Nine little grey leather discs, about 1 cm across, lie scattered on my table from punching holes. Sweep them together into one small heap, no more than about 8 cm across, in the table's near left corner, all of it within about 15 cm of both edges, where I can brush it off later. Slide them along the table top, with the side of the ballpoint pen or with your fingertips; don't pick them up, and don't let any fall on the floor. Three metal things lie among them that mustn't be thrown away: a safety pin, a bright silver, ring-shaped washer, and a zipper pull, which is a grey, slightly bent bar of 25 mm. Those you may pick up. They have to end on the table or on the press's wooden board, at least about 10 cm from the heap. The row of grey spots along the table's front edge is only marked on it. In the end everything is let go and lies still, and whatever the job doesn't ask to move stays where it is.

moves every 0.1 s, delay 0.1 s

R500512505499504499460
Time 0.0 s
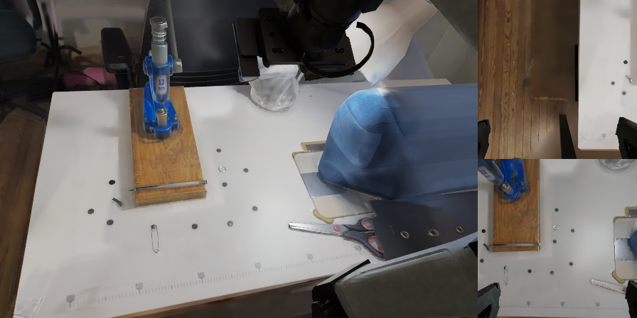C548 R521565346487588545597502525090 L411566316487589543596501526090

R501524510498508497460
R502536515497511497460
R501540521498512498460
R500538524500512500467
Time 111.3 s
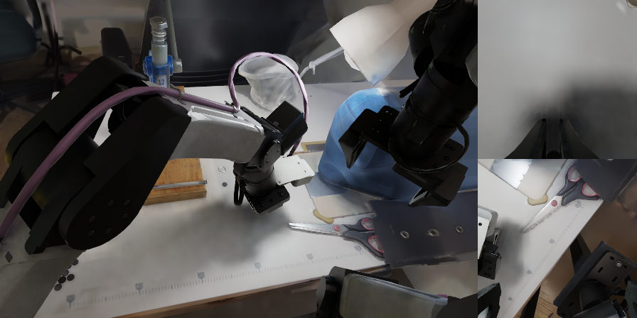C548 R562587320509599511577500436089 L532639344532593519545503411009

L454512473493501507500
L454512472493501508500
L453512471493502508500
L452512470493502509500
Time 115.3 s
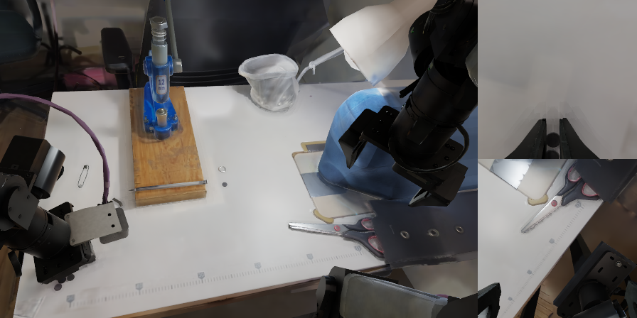C548 R562587320509599511577500436089 L456639308527595515545502411011

L506482488496501501500
L505484496
L501489497
L500491497
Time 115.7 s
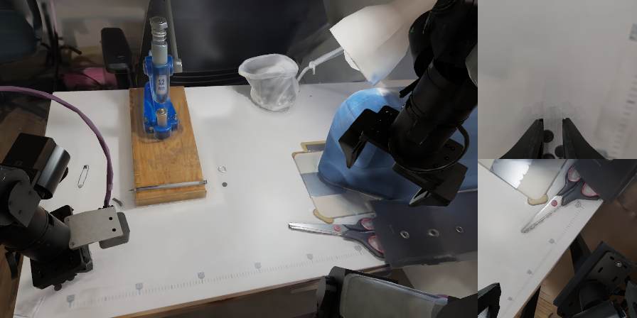C548 R562587320509599511577500436089 L457637307526596513545500411013

L501491498
L501491499
L501492500
L501494501
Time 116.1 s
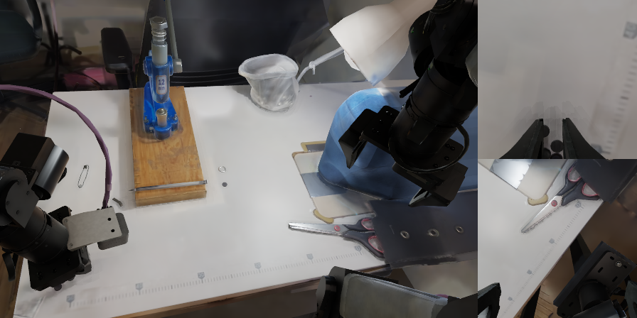C548 R562587320509599511577500436089 L457635306526596513545500411013

L501497501
hold
hold
hold
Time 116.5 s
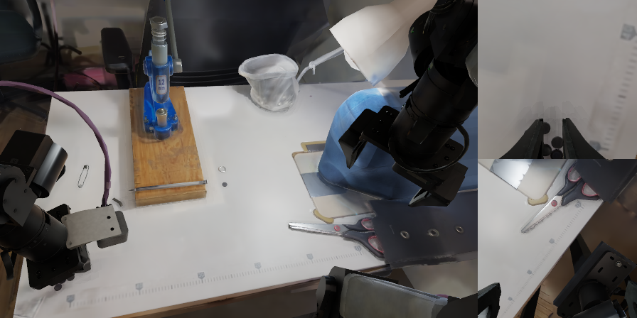C548 R562587320509599511577500436089 L457635306526596513545500411013

L514495508500494500495
L526491515500488500495
L535490523500484500500
L534493526499481500500
L529497526499480501500
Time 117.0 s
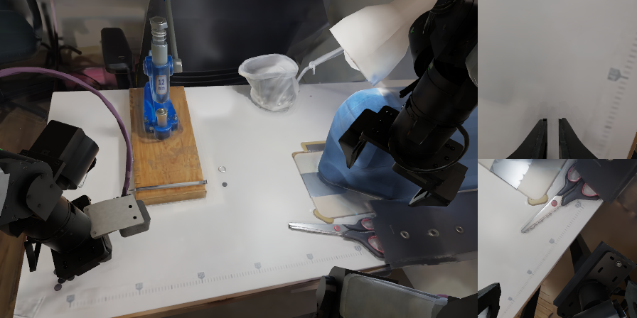C548 R562587320509599511577500436089 L469631312526595515553499415008

L529498527500479502500
L530498528501479502500
L530499529501480502500
L529500531501480502500
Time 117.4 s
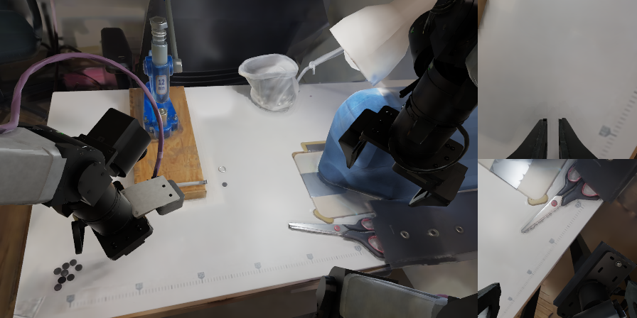C548 R562587320509599511577500436089 L479629318523596518564499423008

L529500532501480502500
L528501530501481502500
L529502530501482502500
L528504529501482502500
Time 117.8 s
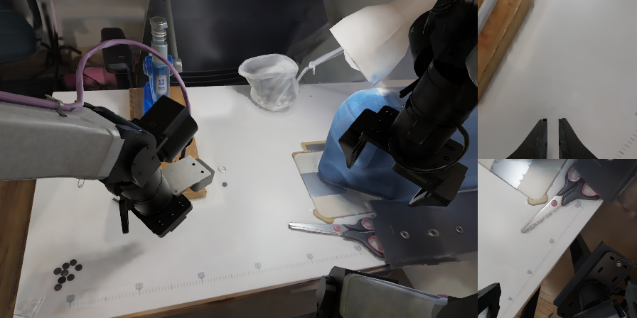C548 R562587320509599511577500436089 L490628327521595522575499434007

L526506528500482503500
L525507529500482503500
L524508531500482503500
L522509530500483503500
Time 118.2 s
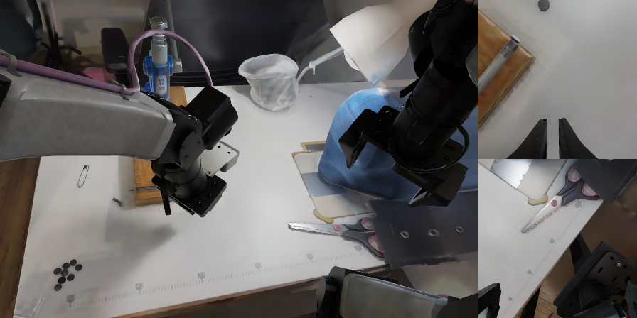C548 R562587320509599511577500436089 L502627336518595525584498446007

L518512530499483504500
L513513528499484504500
L509515525499486505500
L505515520499488505500
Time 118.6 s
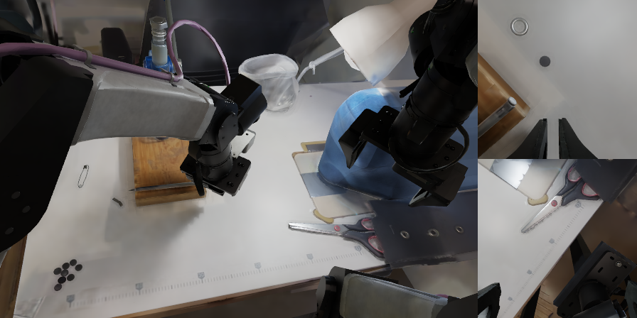C548 R562587320509599511577500436089 L509628347515595527591497459007

L502514514499491505500
L500514512499491505500
L497514510500491505500
L497515510500492505500
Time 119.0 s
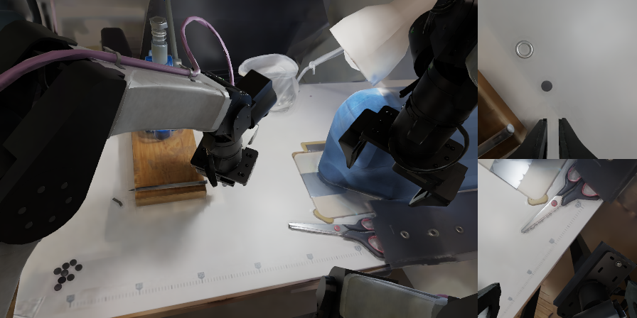C548 R562587320509599511577500436089 L512629351512595527594498466007

L496515510500492505500
L496515510500492504500
L496514511500492504500
L495514511500492504500
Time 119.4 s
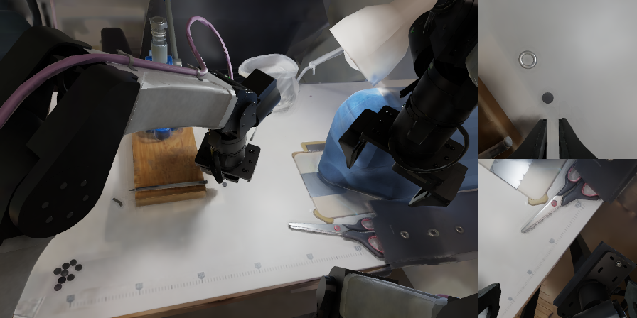C548 R562587320509599511577500436089 L512630353510596527596498472007

L495514509500494504500
L494513505500496505500
L493513502500497505500
L494512503501498505500
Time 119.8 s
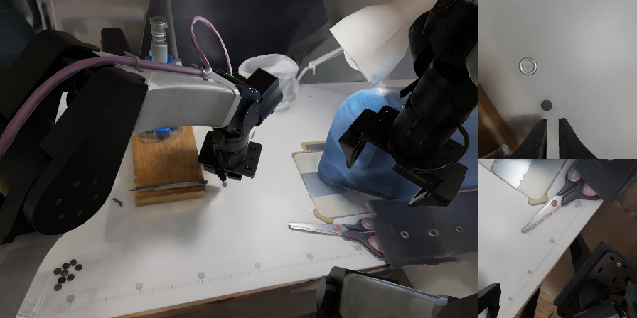C548 R562587320509599511577500436089 L513630354509596527597497476007

L494512503501498504500
L494512503501499504500
L495511503500499504500
L497508502
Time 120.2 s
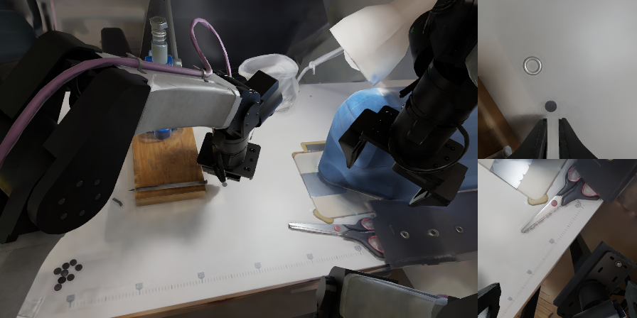C548 R562587320509599511577500436089 L511633355506596527597501477007

L499504502
L500499502
L501496502
L502496501
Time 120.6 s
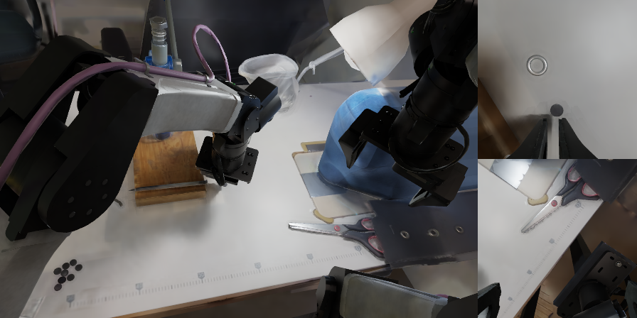C548 R562587320509599511577500436089 L511634355504596527597502477007

L502497501
L501497500
hold
hold
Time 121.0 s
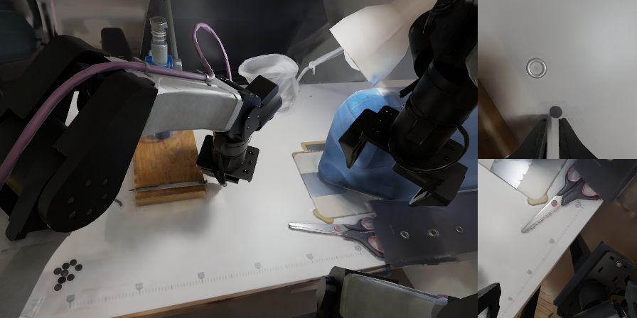C548 R562587320509599511577500436089 L511634355505596528597502477007

hold
L501503507
L501507515
L502513516
L498522513
L495524505
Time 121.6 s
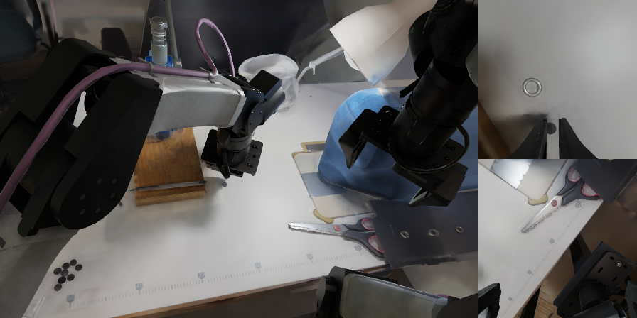C548 R562587320509599511577500436089 L513635360506595530598501478007

L497521502
L499514502
L500511502
L499511500
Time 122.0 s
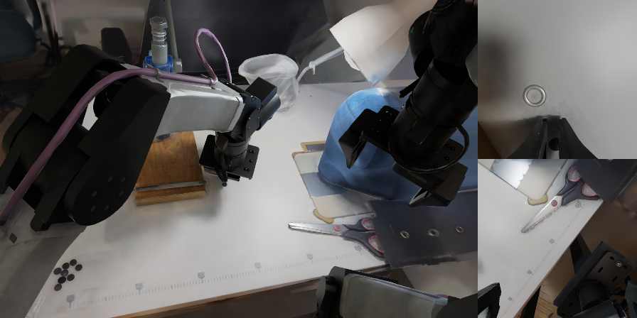C548 R562587320509599511577500436089 L513638361505595529598501479007

L498512499
L497512498
L497512498
L496513494
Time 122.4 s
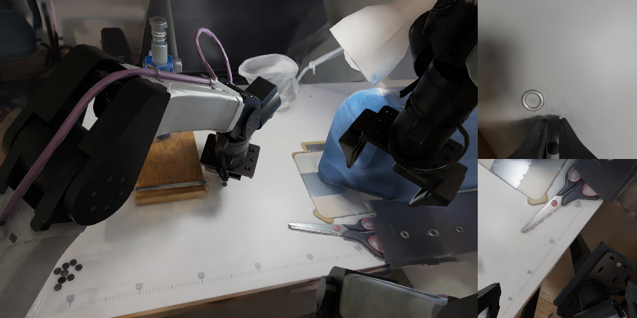C548 R562587320509599511577500436089 L513638361506595530598501479007

L496513491
L496512485
L496509481
L496508474498502501500
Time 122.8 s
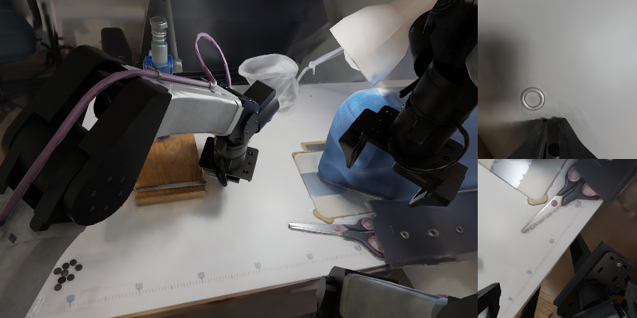C548 R562587320509599511577500436089 L512639360506595531598501478007

L493509467498503501500
L493510460496507502500
L493511457495511503500
L492511458495516503500
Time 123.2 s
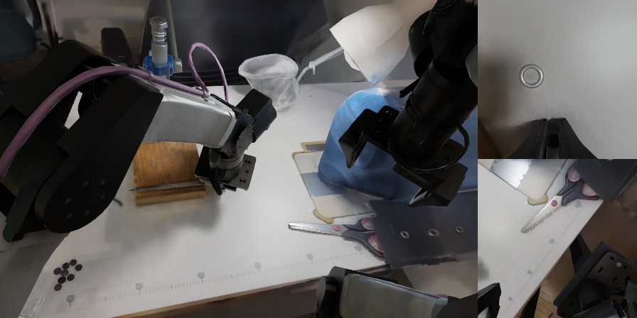C548 R562587320509599511577500436089 L511639354508594534597501475007

L490512457494521503500
L487512455493525504500
L486511455493528504500
L484512456493530504500
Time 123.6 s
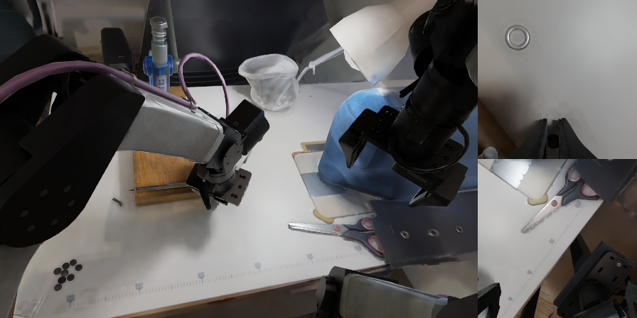C548 R562587320509599511577500436089 L509639347514593533591502458007

L481512456493532504500
L479511458493531504500
L476511459492530504500
L473511461492527504500
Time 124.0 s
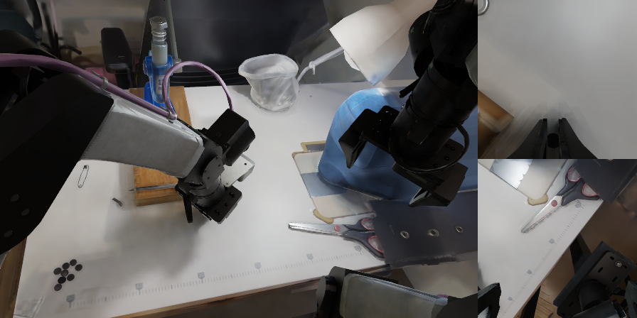C548 R562587320509599511577500436089 L506639339521593529575503434007

L470511462493524504500
L469511463493519504500
L468511463493515504500
L467511465493510504500
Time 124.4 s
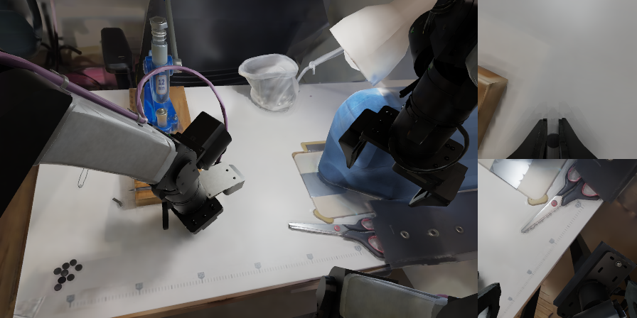C548 R562587320509599511577500436089 L500639334526594524562504422007

L466511465493507504500
L466511465493504504500
L466511465493503504500
L466511465493502504500
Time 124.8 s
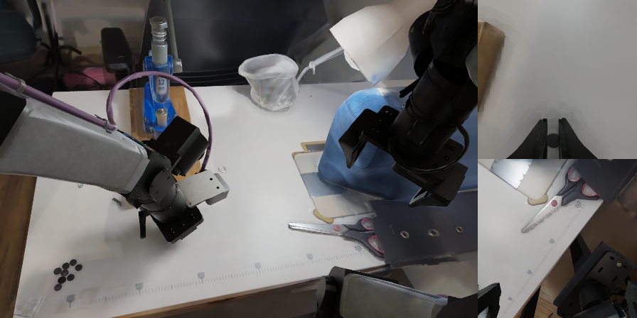C548 R562587320509599511577500436089 L491639328526594524559504419007

L466511465493502504500
L466511465493502504500
L467510465492502504500
L467510465492502504500
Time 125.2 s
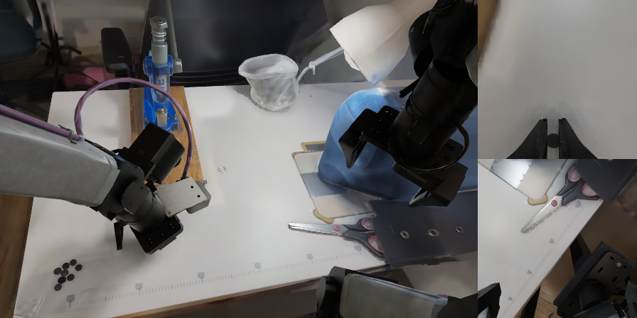C548 R562587320509599511577500436089 L485639324526594524559504419007

L467510465492502503500
L467510464493502503500
L468510464493503503500
L470510464493503503500
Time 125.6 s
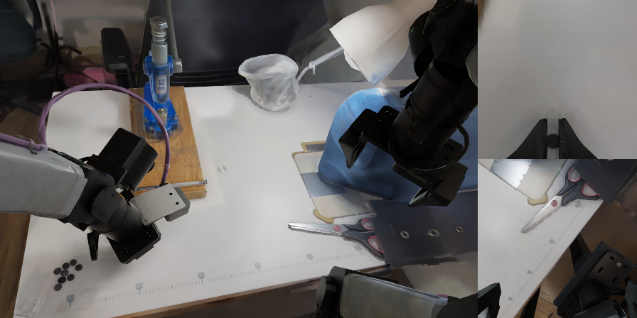C548 R562587320509599511577500436089 L475639319525594524560504420007

L471510464493503503500
L471510463492503502500
L470510463492503502500
L471510462492503502500
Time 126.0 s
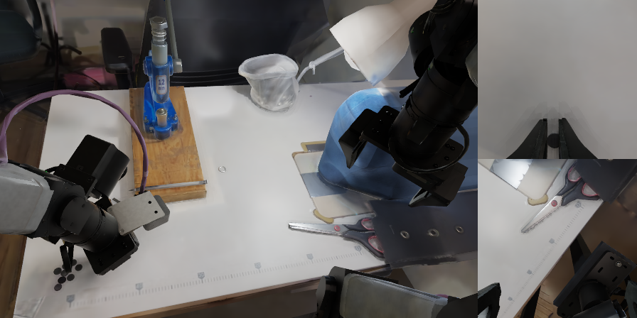C548 R562587320509599511577500436089 L469639315525594524560505420007

L472510461492503503500
L473510461492503503500
L473510461492503502500
L476510464492503502500
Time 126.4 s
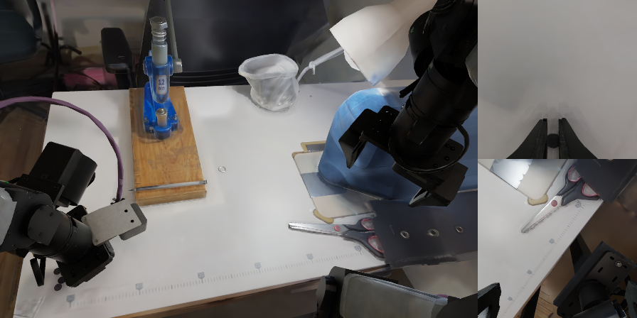C548 R562587320509599511577500436089 L461639311524594525560505420007

L481510466492504501500
L490509470492504501500
L495509473492504501500
L498503475492503501500
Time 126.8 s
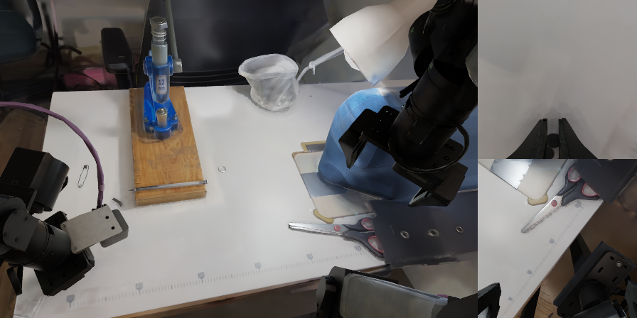C548 R562587320509599511577500436089 L456639308524594524559506420007

L498497476492502500500
L503489480492502500506
L509482490494502500506
L509483497497501499500
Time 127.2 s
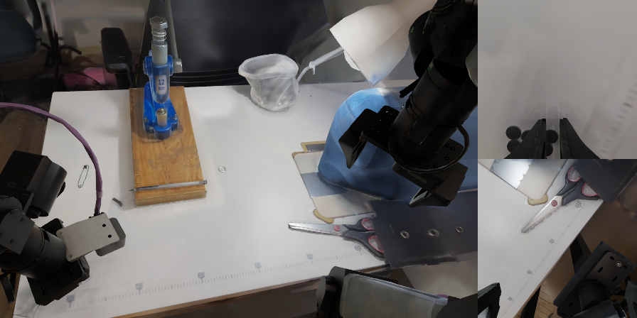C548 R562587320509599511577500436089 L456638303522596517558501419012

L507488499
L503495495
L502497494
L502497497
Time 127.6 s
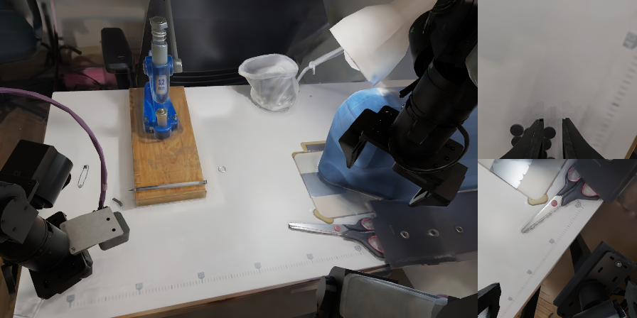C548 R562587320509599511577500436089 L457635304523596516558500419012

L503497498
L503498499
L502499500
hold
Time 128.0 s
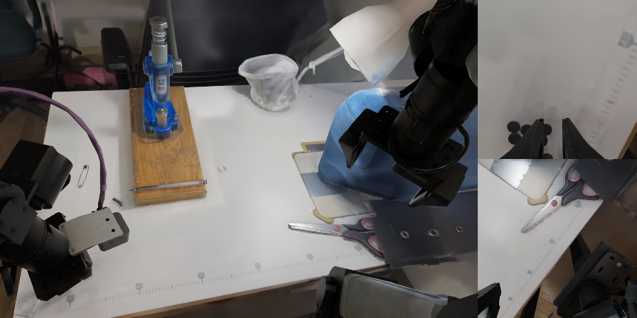C548 R562587320509599511577500436089 L457635303523596516558500419012

hold
L499488503501494499540
L496477506501487499540
L490460512502481499540
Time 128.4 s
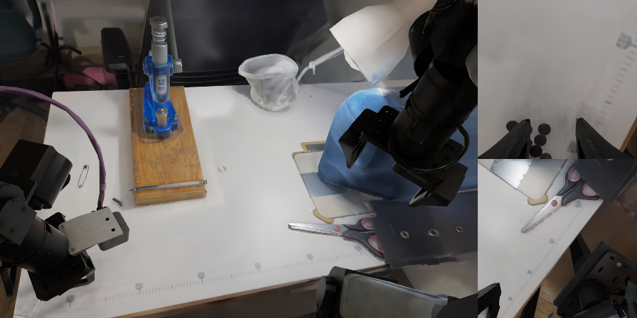C548 R562587320509599511577500436089 L458630304524595519563500422056

L484450517501477499537
L479446517499475500528
L476447513497475501510
L475449510496475501500
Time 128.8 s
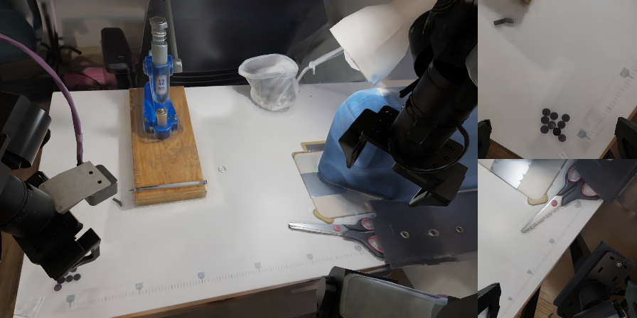C548 R562587320509599511577500436089 L454614312522594528577501436088

L474449509496475501500
L474450510496475501500
L475453511495475501500
L481474504494482502500
